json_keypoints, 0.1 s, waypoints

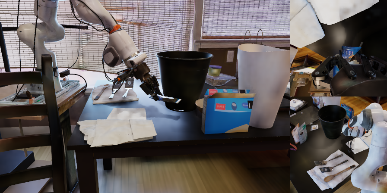R 673 -253 101, 56 -11 -82, 24 97 4, 45. Camera 743 -1223 430, -13 94 -32, 99 13 0
{"arm": {"points": [605.3, -239.9, 199.7, 665.2, -284.3, 100.3, 680.6, -221.6, 102.6]}}

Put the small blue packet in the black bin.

{"arm": {"points": [600.4, -250.9, 272.2, 659.6, -275.4, 169.9, 669.0, -253.0, 173.0]}}
